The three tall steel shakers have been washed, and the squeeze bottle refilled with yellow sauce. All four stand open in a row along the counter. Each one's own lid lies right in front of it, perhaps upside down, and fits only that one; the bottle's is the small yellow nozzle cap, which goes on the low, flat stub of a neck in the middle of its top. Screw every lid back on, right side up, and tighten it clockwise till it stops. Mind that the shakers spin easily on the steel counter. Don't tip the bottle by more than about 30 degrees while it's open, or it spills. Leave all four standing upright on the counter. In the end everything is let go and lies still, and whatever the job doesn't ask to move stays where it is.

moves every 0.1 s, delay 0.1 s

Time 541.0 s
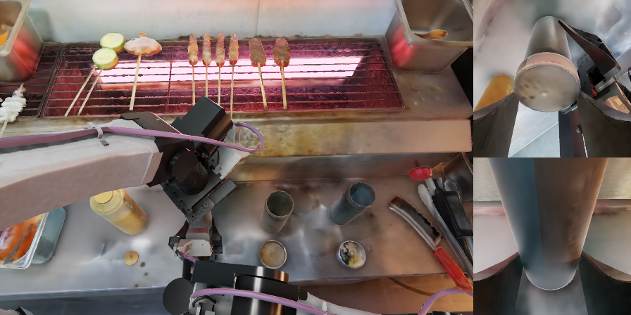C562 R479666297494507600600497506057 L478638295518598512559499420061

L500511505499562502490
L501511506500566502490
L501511506500565501490
L502511507500564501490
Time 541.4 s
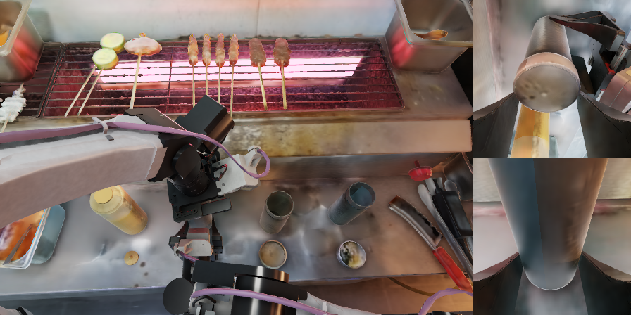C562 R479666297495507600600497506057 L478638297520598498499499400061

L503510507501564501490
L503510507501562500490
L503510507501560500490
L501509505501544499490
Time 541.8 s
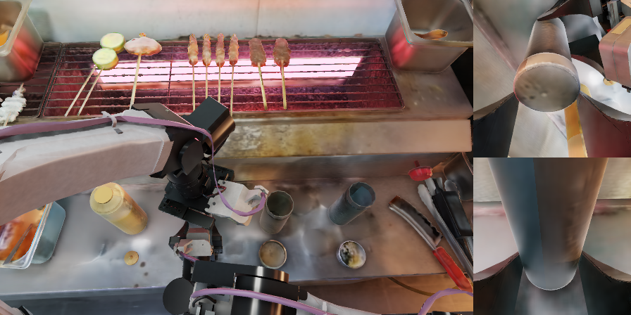C562 R479666297495507600600497506057 L479640298515598487444498417061

L499506502501527499490
L499505501501514499490
L499505501500508499490
L498505500500505499490
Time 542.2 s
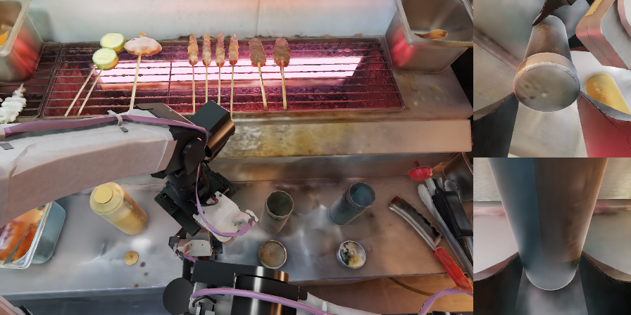C562 R479666297494507600600497506057 L479640299513598486432498427061

L498505500500503499490
L498505500
L498505500
L498505500
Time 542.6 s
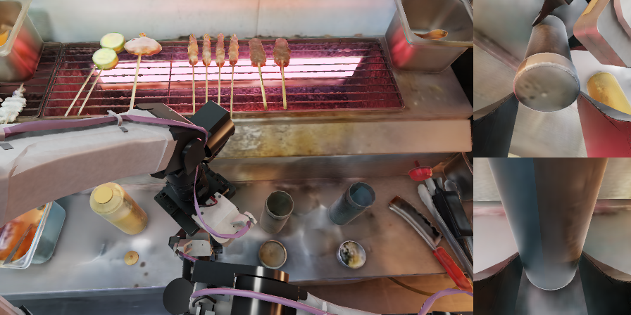C562 R479666297494507600600497506057 L479640299513598485431498428061

L498505500
L501492499506494507515
L504479498513487515515
L505481497511468514512
L509483502509451507500
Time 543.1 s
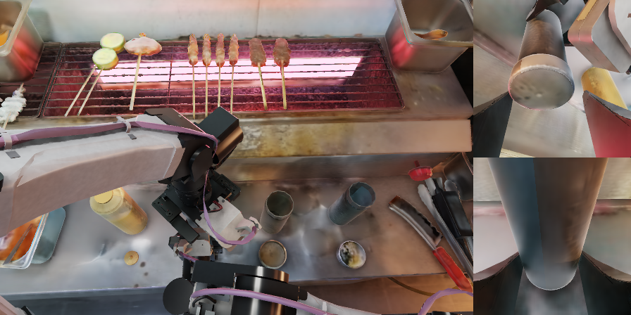C562 R479666297494507600600497506057 L479637297502600493441495419075

L506489505506435502500
L505495503504427501500
L505496501502421500500
L505495503502416499500
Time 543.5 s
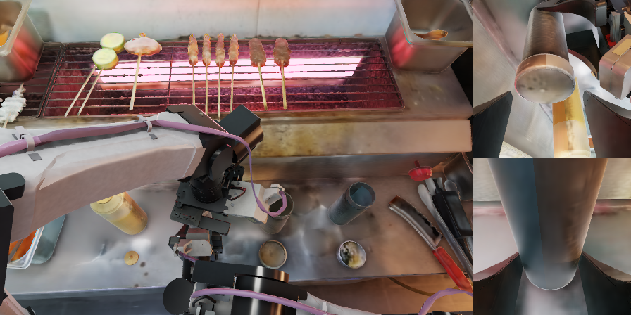C562 R479666297494507600600497506057 L479637296501600496495497400075

L505494504503420499500
L506494504503425499500
L504496503502444499500
L503499504502459499500
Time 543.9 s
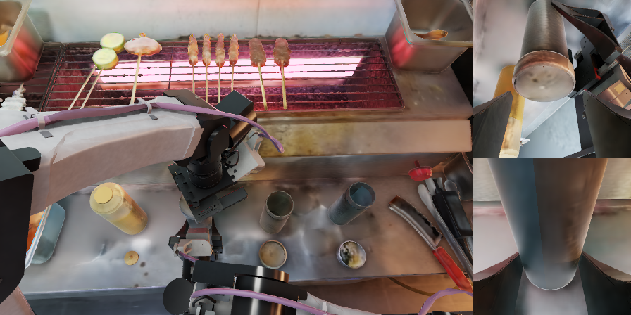C562 R479666297494507600600497506057 L478637294502600498562497422075

L503506504502481498500
L502513503502496499500
L501513502
L499510499
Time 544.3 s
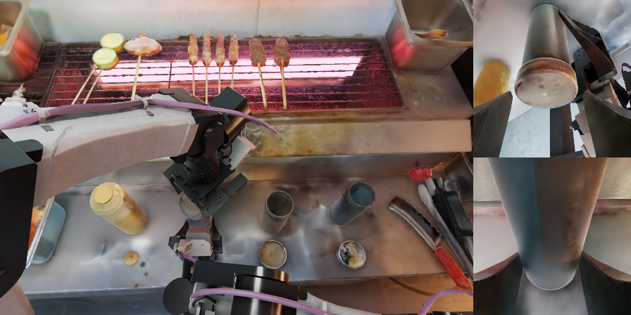C562 R479666297494507600600497506057 L478639295503600500572498431075

L500505501500501500493
L502501502501501500493
L501501502501503500477
L501501502501506500481
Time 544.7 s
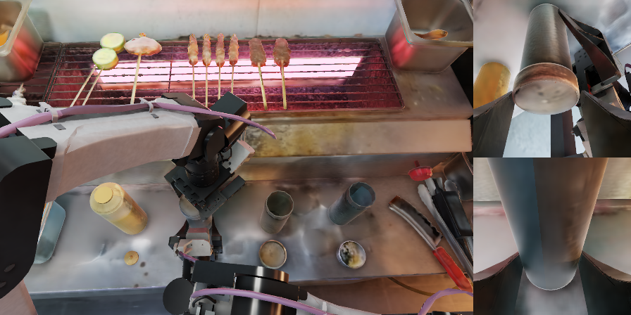C562 R479666297495507600600497506057 L478641295502600500571498430062

L500503502501519500488
L499505502501530499488
L499506503501543500488
L499507502501551500490
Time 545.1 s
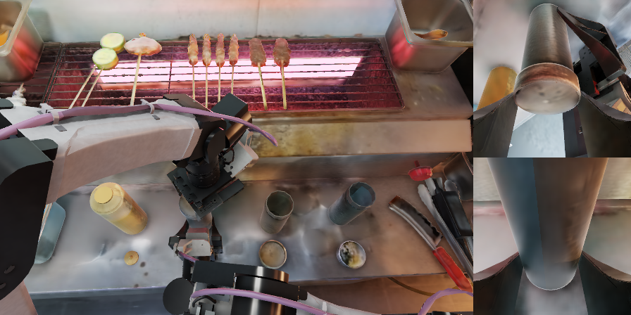C562 R479666297494507600600496506057 L478641295503600499555497416062

L500506502501553500490
L501506502501553500490
L501506501501552500490
L501506501501552501490
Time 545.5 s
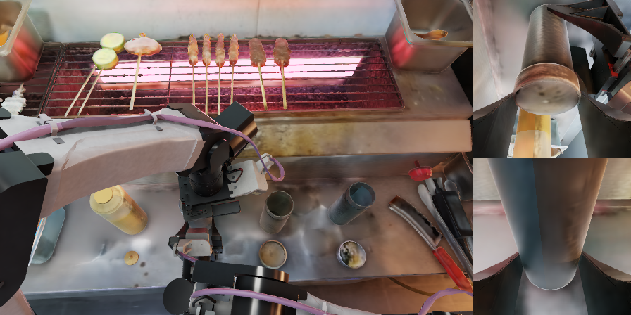C562 R479666297494507600600496506057 L478641296503600498508498400062

L501506500501552501490
L501506500501552501490
L501506500501551501490
L501506499500550501490
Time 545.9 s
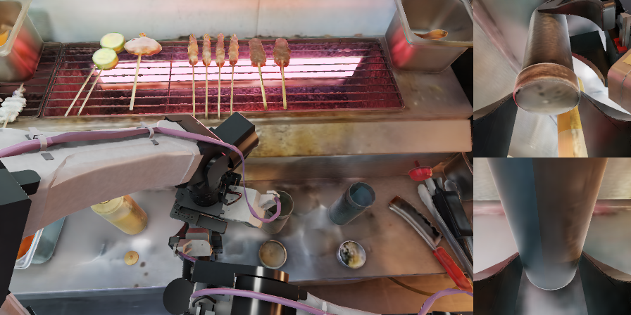C562 R479666297494507600600496506057 L478641298502600498457499410062

L501506499500538501490
L501505499500527501490
L500500500500500500490
L500500500500500500490
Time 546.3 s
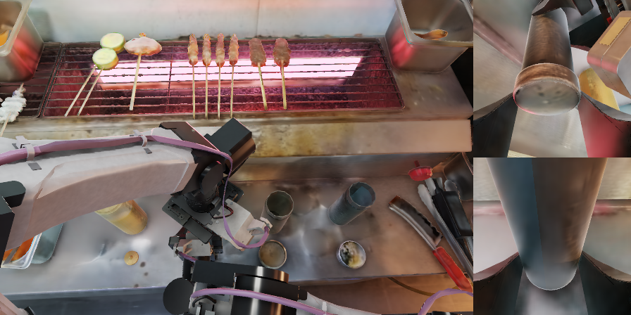C562 R479666297495507600600496506057 L479641298501600498441499419062

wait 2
L501502500
L501504500500499500490
L500505500
L500507500
L501506500500504500490
L500506500500508500490
L500506500500511500490
L500506499500514500490
L501506499500514500490
L500506499500513500490
L500506500500512501490
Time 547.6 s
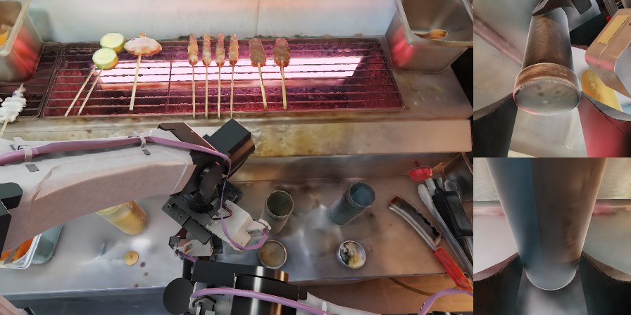C562 R479666297495507600600497505057 L479641298502600498439500420062

L500506500500511501490
L500506500500510501490
L500506500500510501490
L500506499500510501490
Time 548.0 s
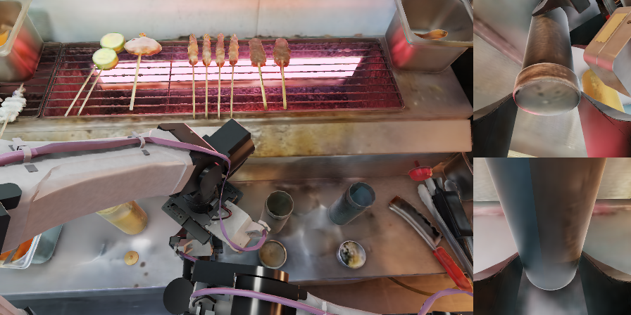C562 R479666297495507600600497505057 L479641298502600498438500421061

L500506500500510501490
R500500499500500500516 L501501500500503500520
R501500499500500500516 L503496501500496500520
R497493497501500502528 L503491502501497499515
R490479495501501507516 L506486505502499498500
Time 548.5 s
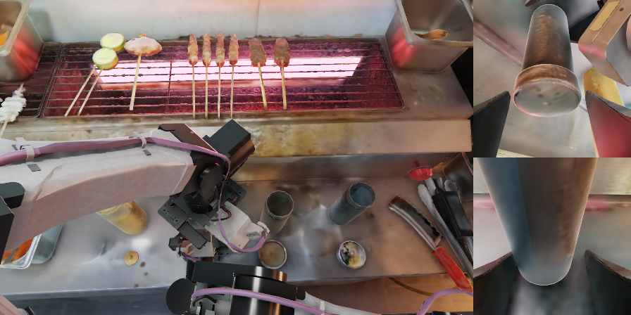C562 R481669296495508600600494506079 L479641298501600497438498422080

R489476483502502510509 L503474504503500498500
R489472471502503514500 L500462503503499497500
R490468462502501514500 L480465495504496497500
R491464459502500516500 L464471488505493497500
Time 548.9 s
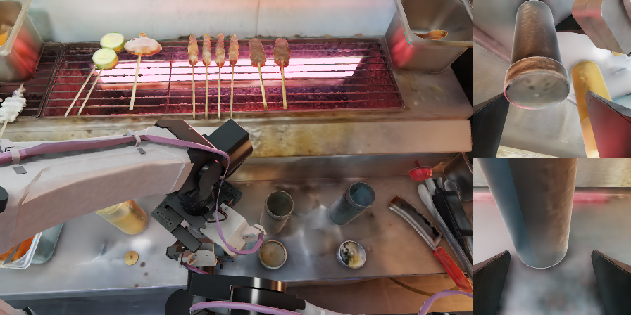C562 R481668289493508599600495507087 L476636295499600496438496421080

R498468465499498516500 L444493472501491500487
R505473471497495516500 L437512462498491502487
R508474477494493523500 L441529456496493501487
R508480479491491521500 L449537457496494499494
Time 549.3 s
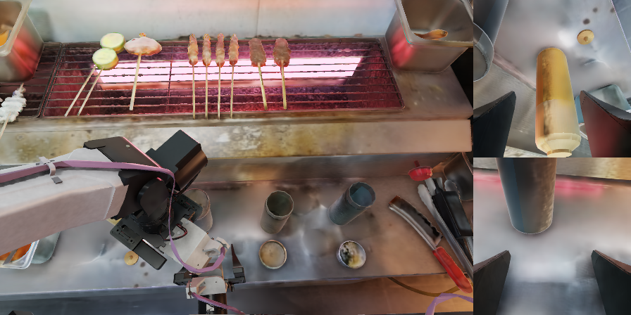C562 R489666278487511599599495514087 L454639283497600493447492415066

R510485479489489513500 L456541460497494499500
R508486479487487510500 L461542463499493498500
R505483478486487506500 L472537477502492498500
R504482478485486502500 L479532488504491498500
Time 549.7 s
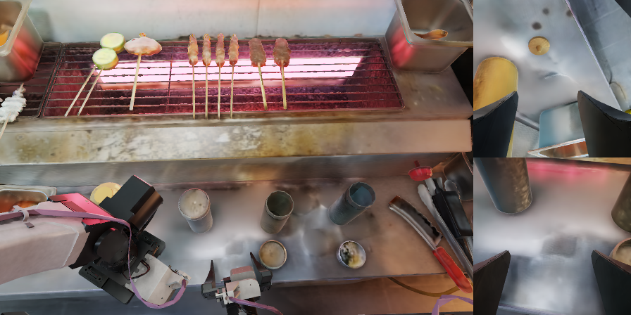C562 R501665272474525593596494528087 L439655270498600493456493410063

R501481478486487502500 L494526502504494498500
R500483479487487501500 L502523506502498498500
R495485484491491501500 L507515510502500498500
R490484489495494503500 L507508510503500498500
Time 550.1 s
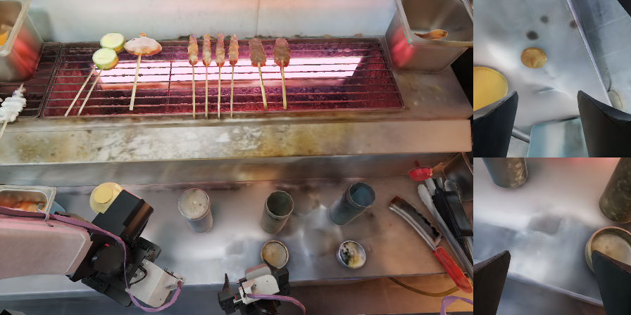C562 R507664267468538587592492538087 L438663272499600495458496409063

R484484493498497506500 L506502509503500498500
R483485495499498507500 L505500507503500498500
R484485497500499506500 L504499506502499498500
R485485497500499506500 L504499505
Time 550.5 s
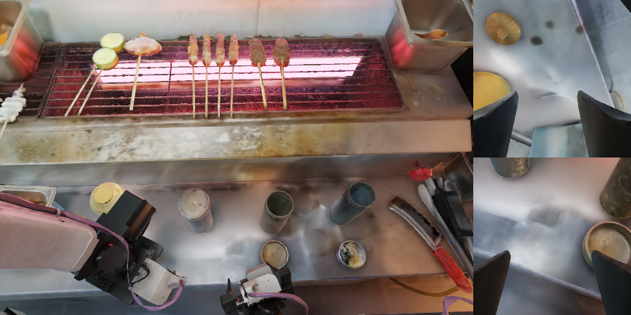C562 R507664266466540585591493540087 L439664273500600497458497409063

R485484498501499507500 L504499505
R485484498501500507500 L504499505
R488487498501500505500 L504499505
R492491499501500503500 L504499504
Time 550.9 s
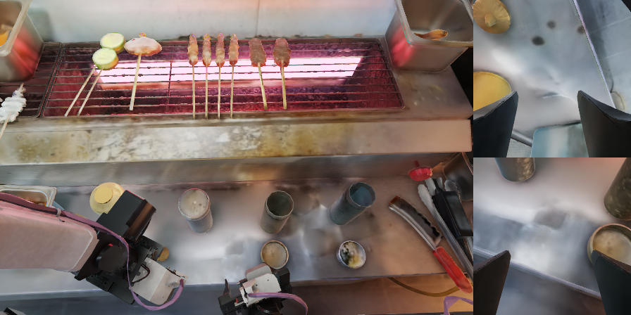C562 R504661265463539584591497541087 L439664273500600497458498409063

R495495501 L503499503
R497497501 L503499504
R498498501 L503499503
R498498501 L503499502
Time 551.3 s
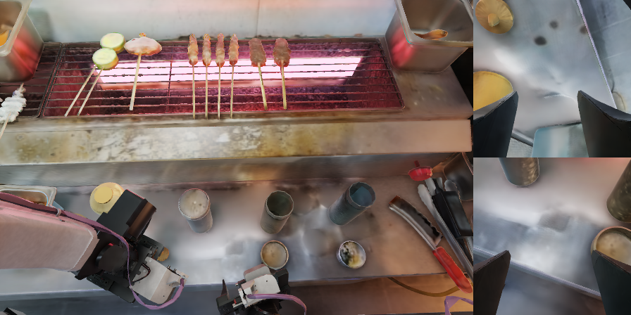C562 R504660265463538585591497541087 L440664274501600498458498409063

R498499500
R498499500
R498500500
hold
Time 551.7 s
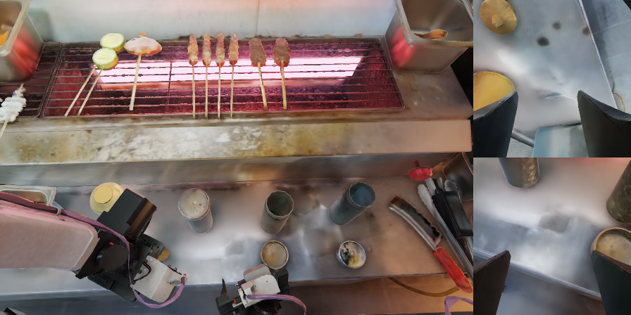C562 R503660265463538585591497541087 L440664274501600498459499409063

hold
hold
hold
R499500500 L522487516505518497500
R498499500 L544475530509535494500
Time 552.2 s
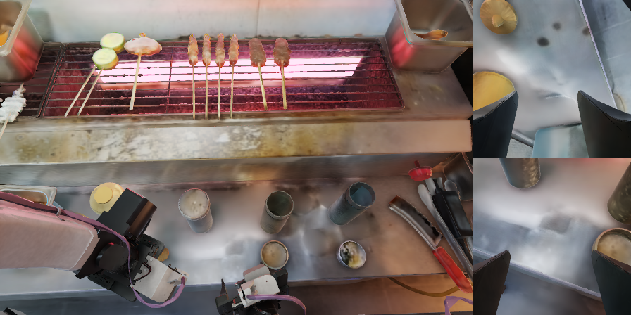C562 R503660265463538585591498541087 L443662277503600500452502412063

R498499500 L550471527508547496500
L542476512504551501500
R499499500 L525487493499548505500
L517494485497543507500
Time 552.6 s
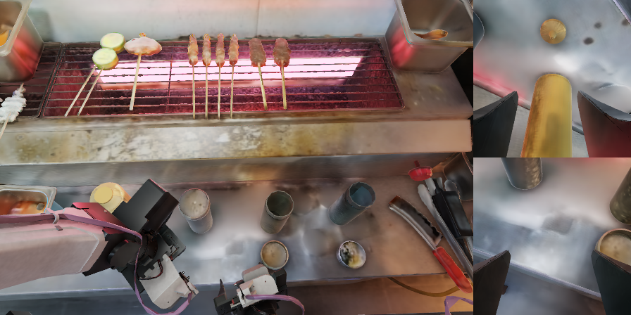C562 R502659265463537585591498541087 L456654281505600502421506439063

R498499500 L509503484497533506500
R498499500 L505509484497525505500
L497520488497513505500
R499499500 L490531489496505505500
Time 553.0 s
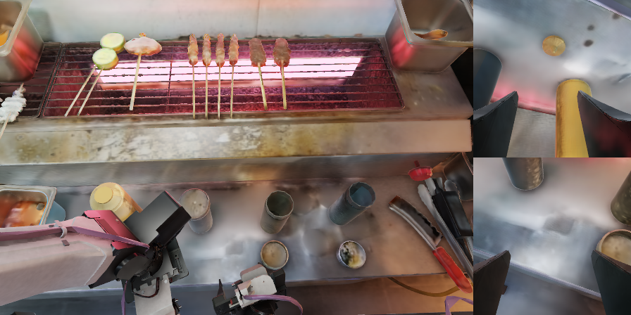C562 R502659265463537585591498541087 L461655278503600500408503461063

L489528490497502505500
L490519491498502504500
L492510494499502503500
L491507492498502504500
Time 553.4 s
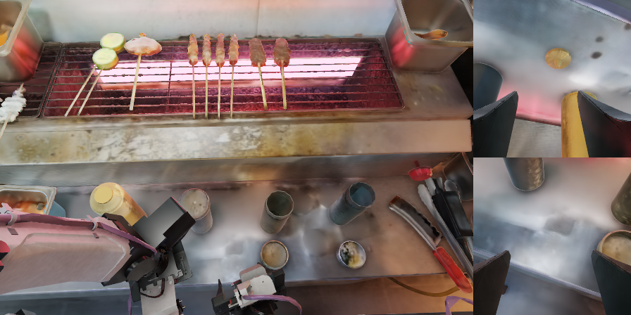C562 R502659265463538585591498541087 L462661279503600500408503462063

L489507490497502504500
L489506491497502504500
L489506491497502504500
L490506491497502504500
L491505492498502504500
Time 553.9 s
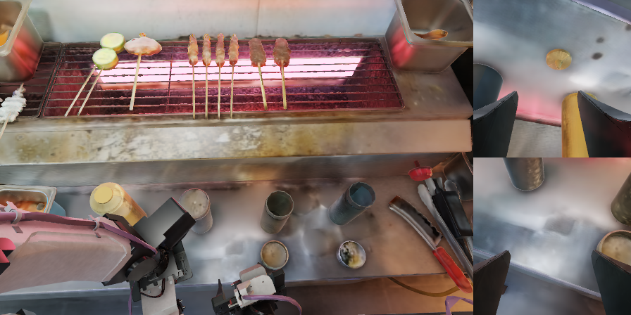C562 R502659265463538585591498541087 L461662277502600499407501462063

L494503495
L496501498
L498501499
hold
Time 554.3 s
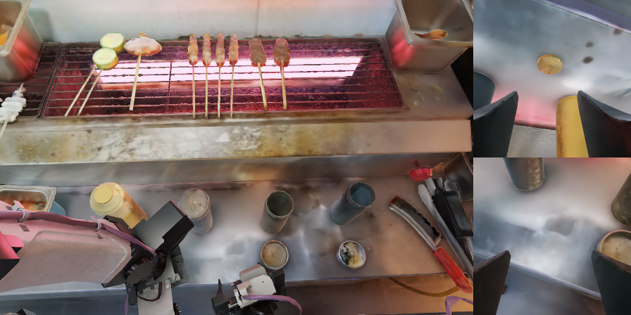C562 R502659265463538585591498541087 L459663276500600498407499463063

hold
hold
hold
hold
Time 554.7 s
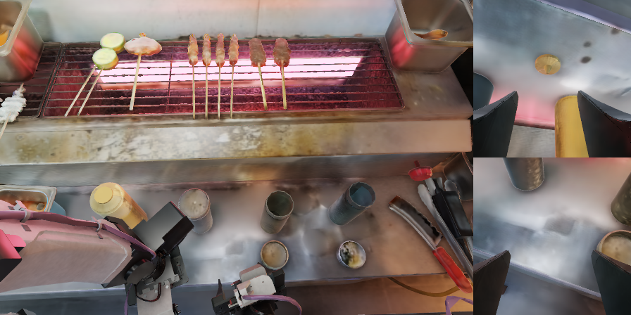C562 R502659265463538585591498541087 L459663276499600498407499463063

L500505500
L499511500
L500518502
L500521504
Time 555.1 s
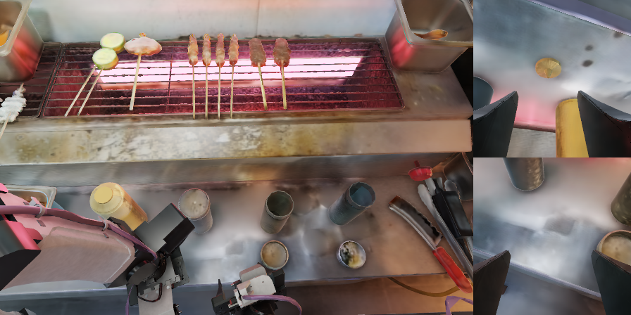C562 R502659265463538585591498541087 L459666276500600498407499463063

L500521504
L500520505
L501515505
L501511504
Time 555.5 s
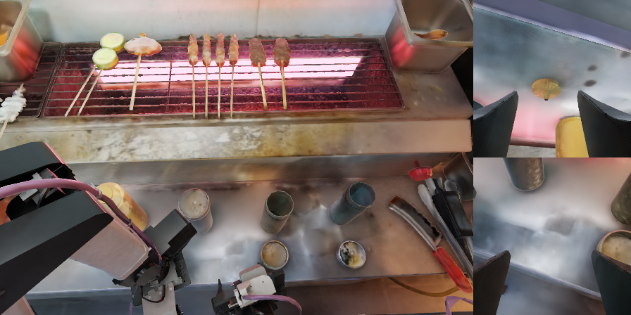C562 R502659265463538585591498541087 L459674276498600497407497464063

L502505506
L502502506
L501502505
L501502505
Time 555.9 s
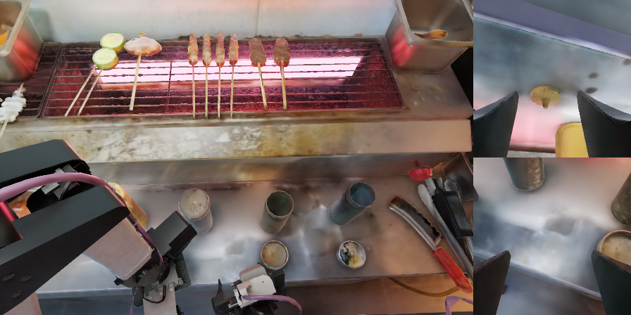C562 R502659265463538585591498541087 L459674276499600498407498465062

L501502505
L501502505
L501502505
L501502505
L504486506502499497500
L507470508504498496500
L510453509505498494500
L512446511506498494500
L507453507504498496500
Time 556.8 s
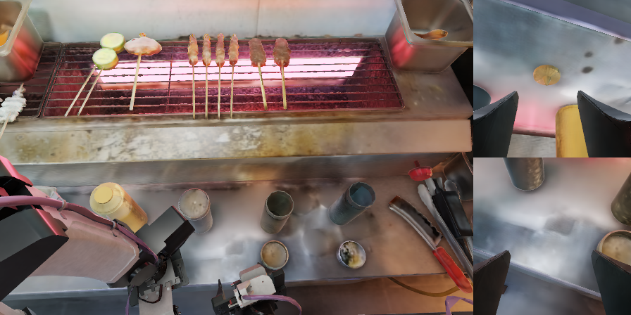C562 R502659265463538585591498541087 L459663276499600498407499465062

L506461507503498497500
L506480506501498498500
L504496505500498499500
L502513503
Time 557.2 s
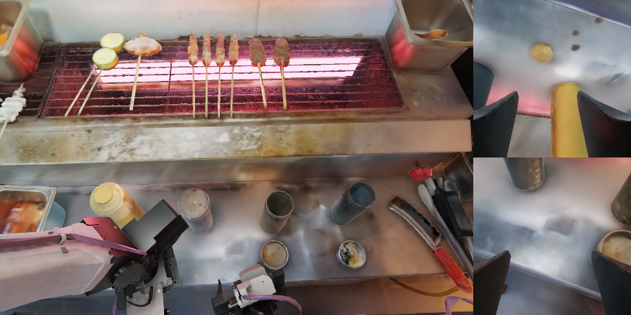C562 R502659265463538585591498541087 L457656274498600497406497465062

L501524502499498500500
L502520503500498499500
L501512502500498499500
L504504504502498498500
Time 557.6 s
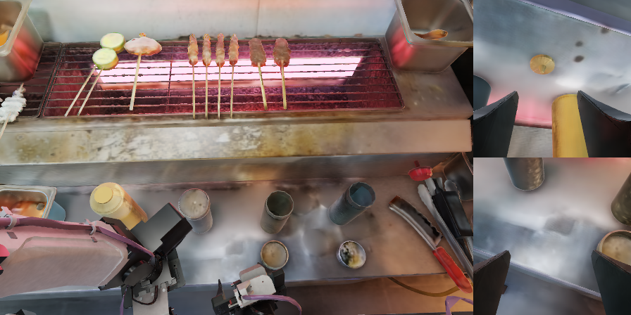C562 R502659265463538585591498541087 L458662275498600497406497465062

L503501503
hold
hold
hold
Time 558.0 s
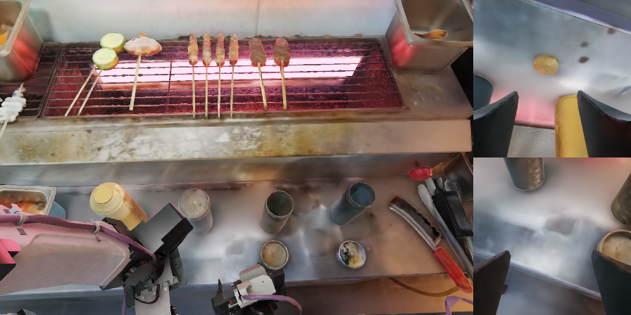C562 R502659265463538585591498541087 L459662276499600498407498464062

L501506502500497499500
L501512503500496499500
L500518504499497499500
L499520506
L499521506
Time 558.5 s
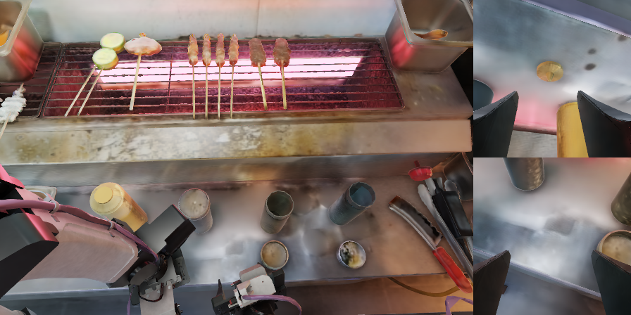C562 R502659265463538585591498541087 L459668277500600499407499463062

L500520506
L503515506
L504510507
L506505506
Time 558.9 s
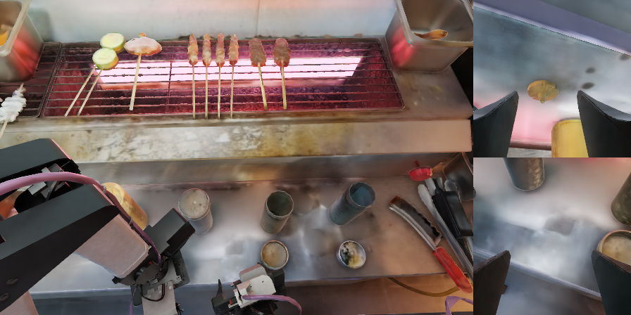C562 R502659265463538585591498541087 L458674276498600497408497462062

L506502504
L506501504
L505501504
L503501503
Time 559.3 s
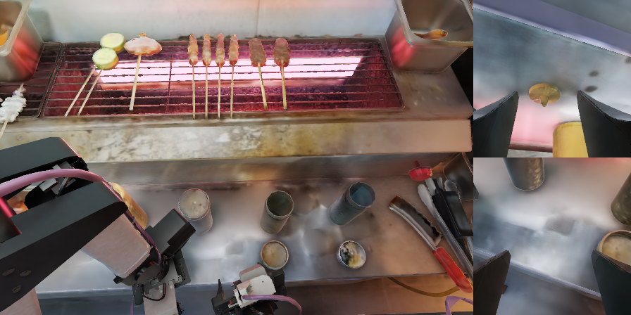C562 R502659265463538585591498541087 L458674277499600498408498462062

L503501503
L503501503
L503501503
L503501503
L503501503
R501503500507504503500 L504501503500500499477
R502506500514508507500 L504501503500500499477
R503509498518510509500 L504501503500499498467
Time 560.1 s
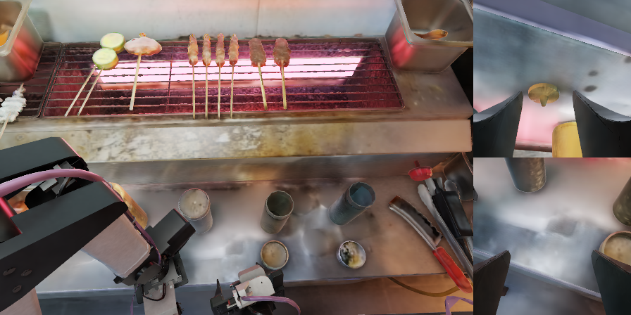C562 R499659264463533587592499539087 L458674277499600498408498462040

R507508498519510510500 L506498503500499497479
R505505497518509512500 L507494505501499497488
R505506497517508510500 L510490509503499495489
R504510496513505504500 L512483510504499494489
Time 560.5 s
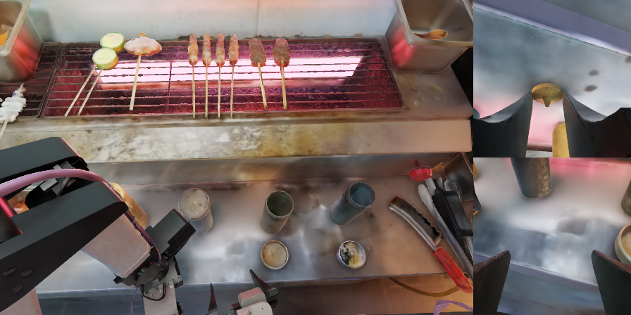C562 R497662262466515593594505534087 L459674277499600499408499462031

R501514496509503500500 L512477508503499494490
R500512499507503495500 L510469505502496494490
R499510501507503492500 L510463505501494493490
R491504503504502492500 L508462513497481490490
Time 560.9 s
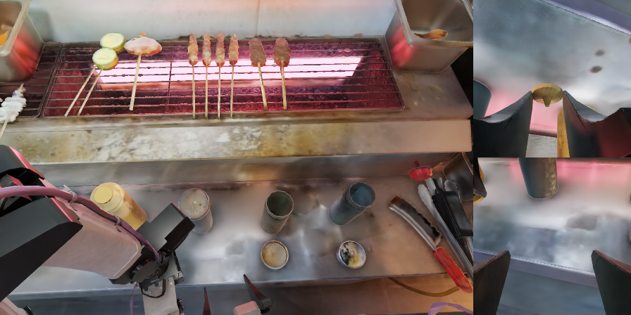C562 R493665260468509594595504532087 L459665278502600501408502460031

R484500506501501493500 L507465523494470488490
R477501510499498491500 L504461534494456488490
R471504515496496488500 L501455536494448489490
R464509520496490481500 L492444535495437492490
